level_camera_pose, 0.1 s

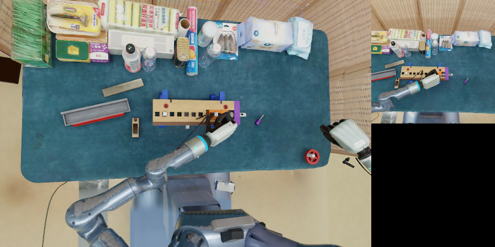R 676 711 -1, -17 99 -1, -68 -11 73, 0, tips -12 101 102, -34 106 135, -40 78 98, -55 78 85, -68 79 71. L 262 754 68, 0 68 74, 100 0 0, 13, tips -7 100 110, 11 112 144, 17 79 86, 33 80 75, 51 81 71. Camera 948, 20 98 4, 98 -20 0
R669678250483599499432489573000t500500500i500500500m500500500r500500500l500500500 L566688267500568574600500500013t500500500i500500500m500500500r500500500l500500500

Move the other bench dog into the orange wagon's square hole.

Rt500500501 L565689267500568573600500500000
